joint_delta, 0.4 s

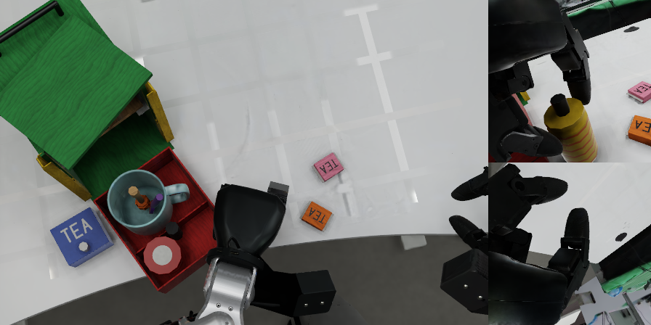R joints 32 -15 -30 -47 -26 17 18, 200 -234 179, 46 49 -74, 88 -32 34, 19, tips -8 73 128, -5 100 127, -47 46 60. L joints -24 25 -71 -15 59 49 -11, 244 -8 66, 11 -8 -99, -77 62 -14, 43, tips 0 -58 129, -1 -110 136, -43 -44 60. Camera 124 45 951, 23 -5 -97, -20 -98 0

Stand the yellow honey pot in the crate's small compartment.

R500500500500500500500507t500500500m500500500 L398518499359560575281457
